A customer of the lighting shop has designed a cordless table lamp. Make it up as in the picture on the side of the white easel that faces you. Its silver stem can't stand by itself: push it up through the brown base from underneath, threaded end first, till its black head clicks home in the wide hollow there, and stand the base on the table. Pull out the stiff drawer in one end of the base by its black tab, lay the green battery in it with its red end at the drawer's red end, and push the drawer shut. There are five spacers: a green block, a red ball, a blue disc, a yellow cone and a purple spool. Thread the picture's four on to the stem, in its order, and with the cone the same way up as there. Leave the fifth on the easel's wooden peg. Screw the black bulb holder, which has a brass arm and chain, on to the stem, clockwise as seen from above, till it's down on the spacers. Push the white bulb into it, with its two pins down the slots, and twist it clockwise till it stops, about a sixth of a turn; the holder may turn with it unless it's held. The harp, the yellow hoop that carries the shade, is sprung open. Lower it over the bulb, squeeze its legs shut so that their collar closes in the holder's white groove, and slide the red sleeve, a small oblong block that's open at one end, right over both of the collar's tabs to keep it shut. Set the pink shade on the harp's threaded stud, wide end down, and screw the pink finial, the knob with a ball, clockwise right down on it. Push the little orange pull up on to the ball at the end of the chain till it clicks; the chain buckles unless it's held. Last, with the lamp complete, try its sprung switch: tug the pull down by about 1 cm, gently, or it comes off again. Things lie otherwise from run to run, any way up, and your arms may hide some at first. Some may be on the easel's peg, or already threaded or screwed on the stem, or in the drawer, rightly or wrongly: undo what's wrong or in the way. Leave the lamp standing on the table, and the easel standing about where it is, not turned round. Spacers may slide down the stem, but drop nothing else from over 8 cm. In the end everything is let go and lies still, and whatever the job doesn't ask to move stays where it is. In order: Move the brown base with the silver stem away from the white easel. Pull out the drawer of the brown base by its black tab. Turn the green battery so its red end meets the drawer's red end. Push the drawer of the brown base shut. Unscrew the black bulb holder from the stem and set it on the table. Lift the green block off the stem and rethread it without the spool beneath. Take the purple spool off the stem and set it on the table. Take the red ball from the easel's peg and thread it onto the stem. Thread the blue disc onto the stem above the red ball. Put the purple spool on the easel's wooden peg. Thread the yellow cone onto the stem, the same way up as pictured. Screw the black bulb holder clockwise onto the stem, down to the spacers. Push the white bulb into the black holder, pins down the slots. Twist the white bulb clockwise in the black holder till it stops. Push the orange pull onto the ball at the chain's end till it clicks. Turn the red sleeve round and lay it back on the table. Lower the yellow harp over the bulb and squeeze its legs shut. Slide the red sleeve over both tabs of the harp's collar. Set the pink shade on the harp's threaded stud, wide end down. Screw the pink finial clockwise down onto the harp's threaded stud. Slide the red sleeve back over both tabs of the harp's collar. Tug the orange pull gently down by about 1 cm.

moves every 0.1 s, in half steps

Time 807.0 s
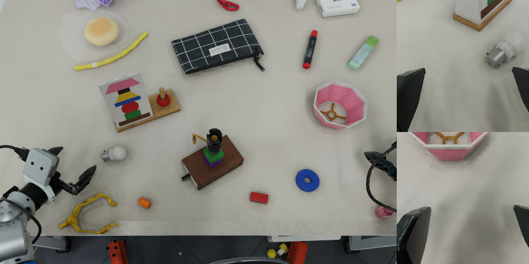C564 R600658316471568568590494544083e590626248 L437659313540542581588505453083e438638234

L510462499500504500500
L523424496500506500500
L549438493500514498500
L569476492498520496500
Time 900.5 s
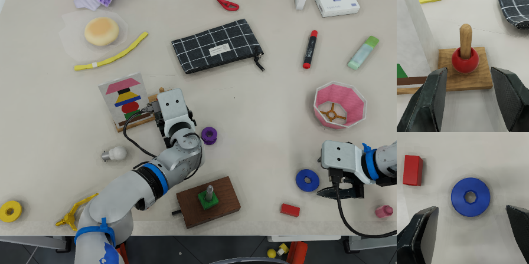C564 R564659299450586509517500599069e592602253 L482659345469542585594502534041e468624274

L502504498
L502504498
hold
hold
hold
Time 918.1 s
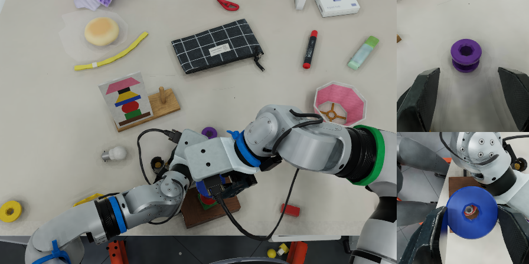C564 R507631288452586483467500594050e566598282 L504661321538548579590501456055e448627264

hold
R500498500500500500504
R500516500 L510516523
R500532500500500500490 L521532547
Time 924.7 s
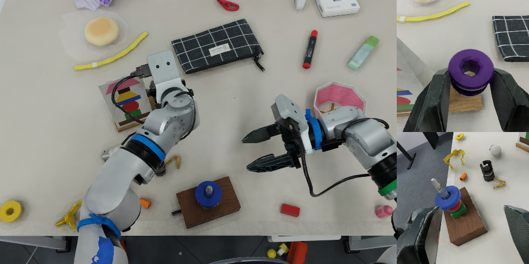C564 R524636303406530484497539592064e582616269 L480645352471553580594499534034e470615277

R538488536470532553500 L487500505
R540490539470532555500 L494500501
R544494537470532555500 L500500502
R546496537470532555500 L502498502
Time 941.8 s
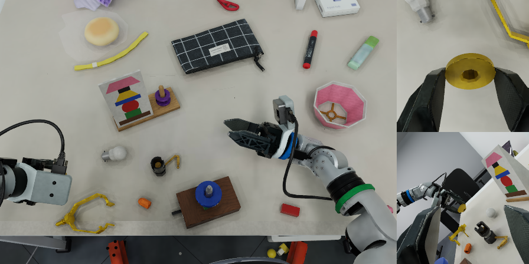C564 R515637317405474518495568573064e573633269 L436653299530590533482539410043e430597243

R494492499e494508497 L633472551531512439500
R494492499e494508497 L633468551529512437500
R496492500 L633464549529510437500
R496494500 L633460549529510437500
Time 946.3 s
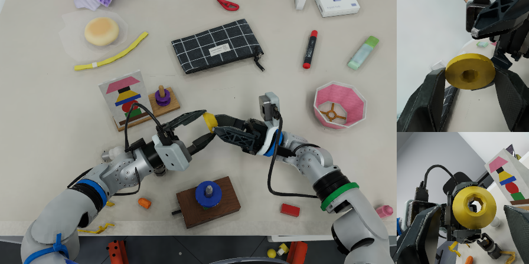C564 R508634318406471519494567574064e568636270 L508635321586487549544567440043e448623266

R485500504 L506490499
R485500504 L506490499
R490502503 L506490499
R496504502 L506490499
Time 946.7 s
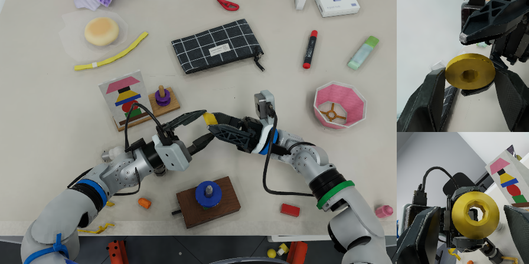C564 R506634319406471519494567574064e567636271 L508635321586487549544567440043e448623266

R498504502 L506490499
R500504500498502500474 L506490499
R500504500498502500474 L504490498
R500504500500502500485 L502492500
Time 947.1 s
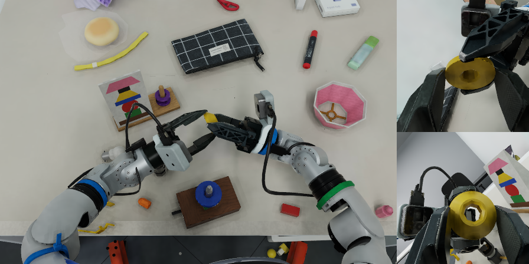C564 R505634319406471520495567574044e567636271 L508634321586486548544567440043e448623266

R500502498500500502495 L502492500
R500502498500500502495 L502492500
R500502498500500502495 L502494500
R500504498498500500505 L502494500
L502494500
L502494500
L502494500
L502494500
L502494500
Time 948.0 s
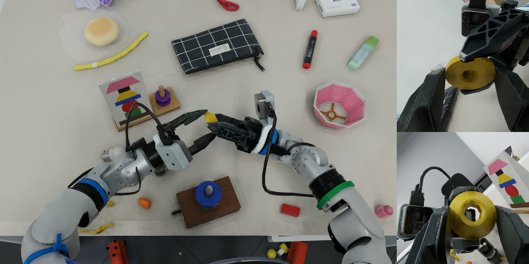C564 R506634319407471521495567574044e567636271 L508634321586486548544567440043e449623266

L502494500
L500496500
L500496500
L500496500
L500496500
L500496500
L500496500
L500496500
L500496500
L500496500
L500496500
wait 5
L500496500502498500514
L500498500502500500514
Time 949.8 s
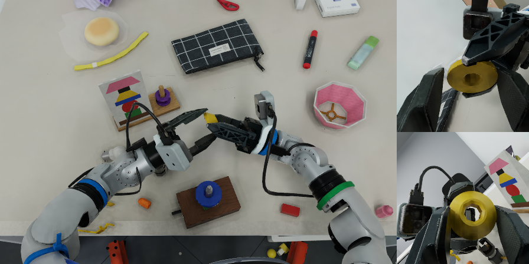C564 R505634319406471520495568573044e567636271 L509633321586484548545566440052e449623266

L500502502500500502509
R502494504 L498508502
R502494504 L498510502
R502494504 L498510502
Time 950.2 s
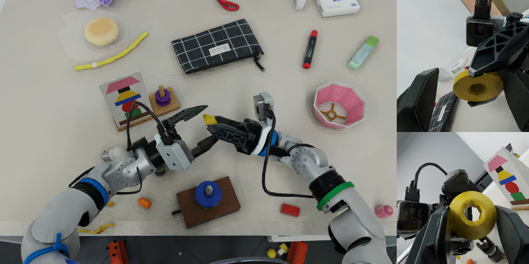C564 R505635318406472520495568573044e567636270 L509632321587483547545566441057e448623266

R502494504 L484514498497498506500
R502494504 L477516493497498506500
R502494504 L471516491497498506500
R504494504 L471520493497496506500
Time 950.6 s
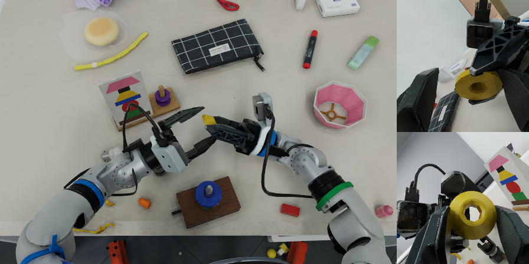C564 R505635318406471520495568573044e567636270 L507631319587482546545566441057e447622265

R504494504 L475524493497496506500
R504494504 L475526493497496508500
R506492505 L477526493497496508500
R506492505 L477526493495496508500
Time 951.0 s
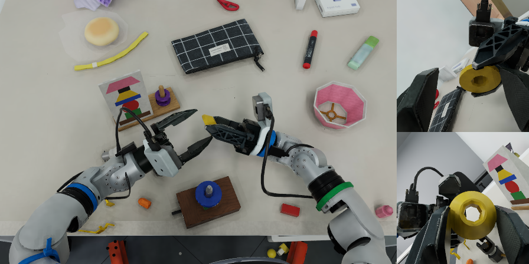C564 R505635318406472520495569573044e567636270 L504631318586481547546567442057e445622264

R506492505 L483526494495498508500
R504492504 L488526497495498508500
R504492504 L494526497495500508500
R504492504 L494528497495498510500
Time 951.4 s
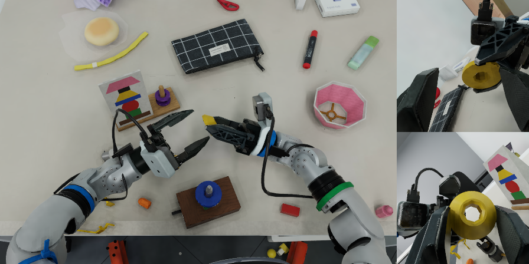C564 R505635318406472520495569573044e567636270 L503631318586481548547567442057e444622263

R504492504 L494528497495500510500
R504492504 L496528498495500510500
R504492504 L496528500495498510500
R504492504 L496526498493500507500
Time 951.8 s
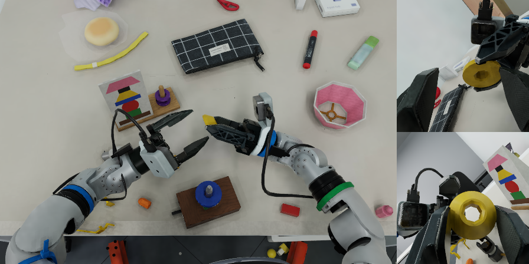C564 R505635318406472520495569573044e567636270 L503631318586481548547567442057e444622263

R504492504 L496528498493500507500
R502494502 L494528499495498508500
R502494502 L496526500495498508500
R502494502 L496526500495498508500
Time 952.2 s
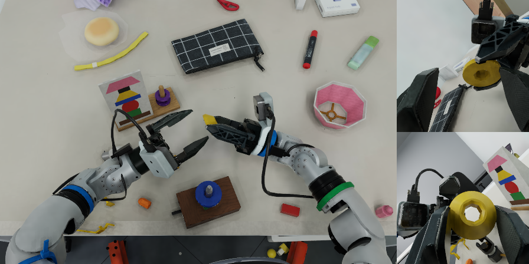C564 R505635319406472521496568573044e567636270 L503631318586481548547567442057e444622263

R502494502 L498528498493500509500
R502494502 L498528498493500509500
R502494502 L498528498493500509500
R500496502 L496526500495498508500
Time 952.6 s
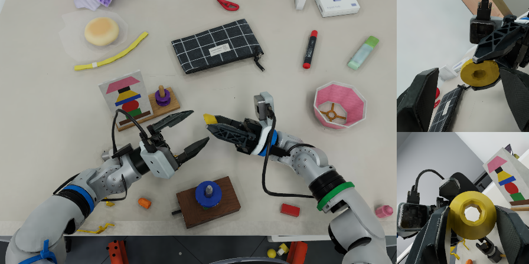C564 R505635319406472521496568573044e567636270 L503631317586482548546567442057e444622263

L494526499495498508500
L496524500495498508500
L496522500495500508500
L496522500495500508500
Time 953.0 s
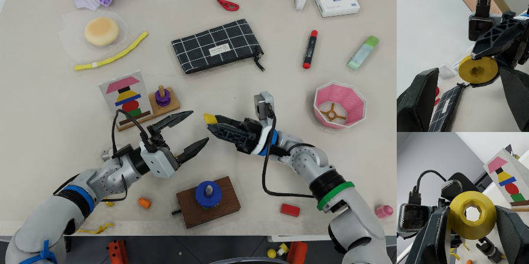C564 R505635319406471521495568573044e567636270 L503632318586483548546567442057e444622263

L496520498497500506500
L496518498
L496518498
L498520498495500506500
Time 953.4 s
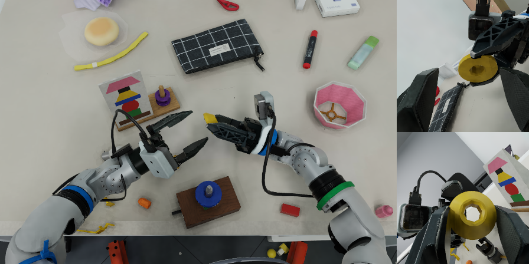C564 R505635319406471521495568573044e567636271 L502632318586483548546567442057e444621263

L498520498495500506500
L498520498495500506500
L491520505481498522491
L483520512468496539491
R507492491514488485500 L477534512456492550494
R516484480527476471500 L477554506450490551500
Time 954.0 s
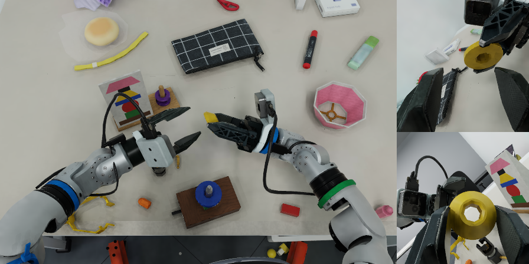C564 R506632319405474516495564577044e568634271 L500632320586506551534566434048e440612262

R520492468531468455500 L474564501448490553500
R517506458530466451500 L468564498448488553500
R512508447528468449500 L464562496448488551500
R512508443530470449500 L461560492448486551500
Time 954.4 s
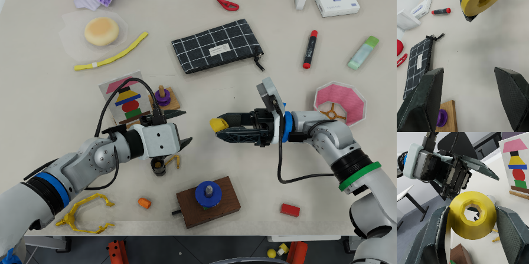C564 R510631313400501495496548588044e573624274 L496639320576543548521555419048e439602261

R509508439532472449500 L457556489448484551500
R505508436532472449500 L453554485450484553500
R497510433534476449500 L454552483450482553500
R489510434536478450500 L456550479450482553500
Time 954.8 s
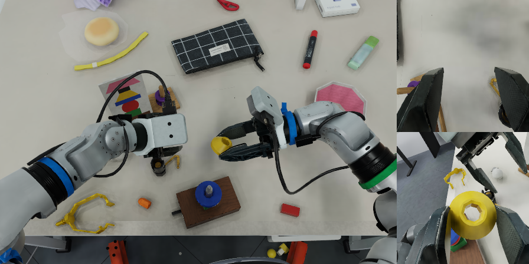C564 R511630302407532483493530595044e577615274 L492644318557573537513537408048e443595264

R481512434539480452500 L452546475452480553500
R479514435541480452500 L449542474454478553500
R481518438543482454500 L447536472456478554500
R482518440543482454500 L449532472456476554500
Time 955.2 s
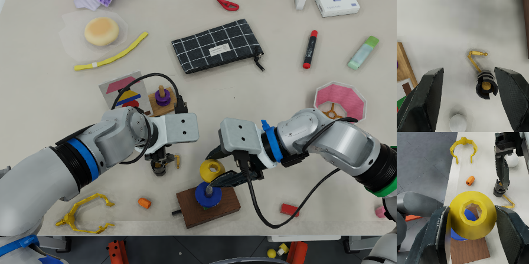C564 R506630291422560484485507599044e577609275 L487649313529594520513517402048e451590269

R494518463528490469500 L447528468458474554500
R502514484510498483500 L447526468460474554500
R506510501498504496500 L456518479474480537500
R504506502 L467510492488486521500
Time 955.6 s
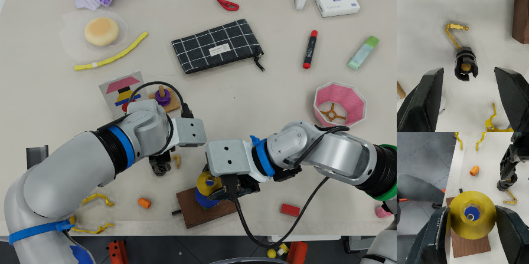C564 R506632287429569487481499598044e576606277 L483652308506600503518502402048e460588273

R502504502 L474502501497490510500
R502504504 L481502504499494506500
R502502504 L483502504499494506500
R502502504 L483502504499496506500
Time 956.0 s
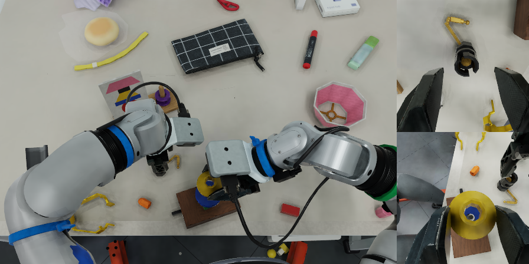C564 R506632287429569487481499598044e576606277 L482653308504600502521501402048e460588273

R502502504 L483502504499496506500
R502502504 L483502504499496506500
R502502504 L483502504501496506500
R502502504 L485502504501496506500
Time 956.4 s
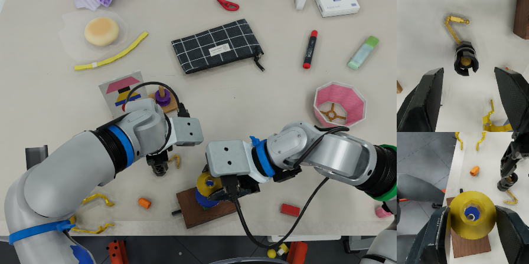C564 R506632287429569486481499598044e576606277 L482653308504600501521500402048e460588273

R502504502 L485502504501496506500
R502502502 L485502504499496506500
L485502504
L485502504500496504500
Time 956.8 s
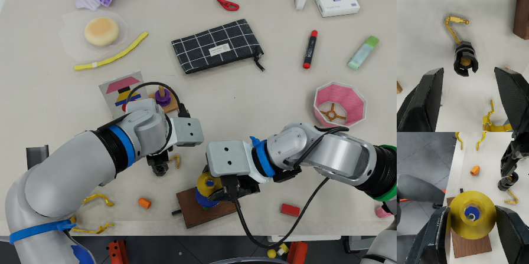C564 R506632287429569486481500598044e576606277 L482653308504600501521501402048e460588273

L483502504502496504500
L483502504502496504500
L484502502499496506500
L485502504499496506500
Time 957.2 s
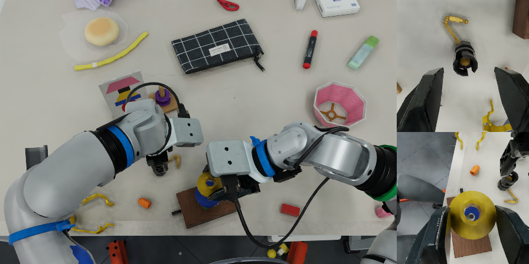C564 R506632287429569486481500598044e576606277 L482653308504600501521500402048e460588273

L485502504499496506500
L485502504501496506500
L483502504501496506500
L483502504499496506500
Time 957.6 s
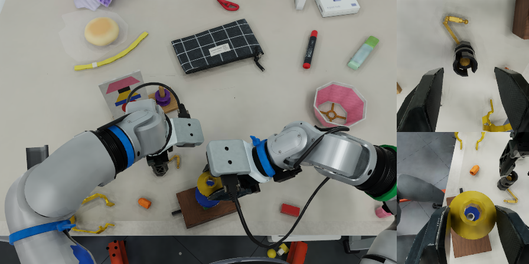C564 R506632287429569487482500598044e576606277 L482653307504600501521500402048e460588273

L485500504500496504500
L483500504502496504500
L485502504502496504500
L485502504499496506500
